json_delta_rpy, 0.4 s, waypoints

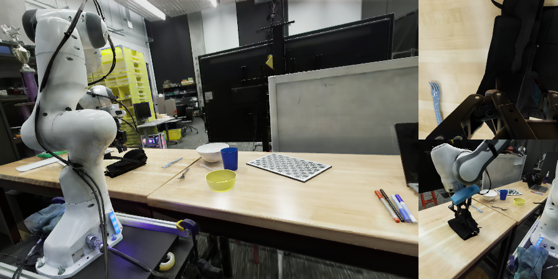R 427 261 115, -6 -27 -96, 18 94 -28, 38. Camera -385 -563 358, 91 36 -22, 34 -93 -12

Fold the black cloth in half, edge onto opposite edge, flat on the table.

{"arm": {"position": {"x": -0.5, "y": 32.9, "z": 91.4}, "rotation": {"roll": -2.7, "pitch": -0.1, "yaw": -0.6}, "grip": 0.45}}
